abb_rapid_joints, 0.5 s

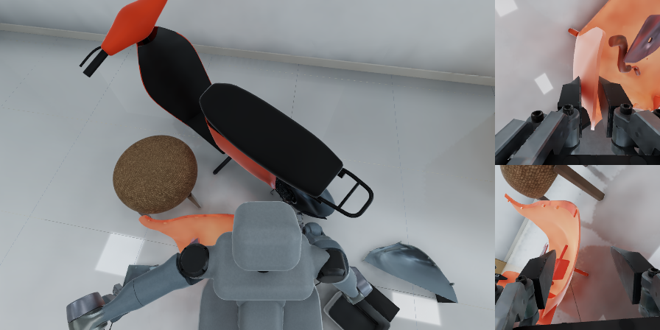R joints -75 60 6 79 43 -18 -55, 274 -12 159, 21 95 -23, 53 -31 -79, 51. L joints 153 -28 -43 -76 -114 31 47, -22 485 158, 39 -51 -77, 74 -32 59, 14. Camera -104 29 1587, 47 2 -88, 0 -100 -2
T_ROB_R: MoveAbsJ [-75.2,60.2,5.6,79.4,42.8,-18.0,-55.4], vmax, fine, tool0;
T_ROB_R: g_MoveTo 50.7;
T_ROB_L: MoveAbsJ [153.4,-28.2,-43.0,-75.8,-113.6,30.8,46.7], vmax, fine, tool0;
T_ROB_L: g_MoveTo 13.6;

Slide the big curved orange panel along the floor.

T_ROB_R: MoveAbsJ [-73.7,63.9,3.6,78.6,41.2,-18.7,-52.5], vmax, fine, tool0;
T_ROB_R: g_MoveTo 49.7;
T_ROB_L: MoveAbsJ [157.6,-31.9,-45.4,-82.0,-117.3,22.1,41.4], vmax, fine, tool0;
T_ROB_L: g_MoveTo 37.7;
